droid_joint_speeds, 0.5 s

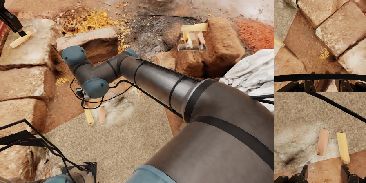R joints 122 -72 102 -118 -89 22, 400 163 188, -4 -1 -100, -17 99 0, 67. L joints 96 -69 61 -82 -90 44, 624 446 431, 0 0 -100, 61 79 0, 42. Camera 83 2 841, 45 -9 -89, -10 -99 5

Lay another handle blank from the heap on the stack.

[0.14, 0.17, -0.04, -0.14, 0.00, -0.01, 0.22, 0.00, 0.00, 0.00, 0.00, 0.00, 0.00, 0.52]
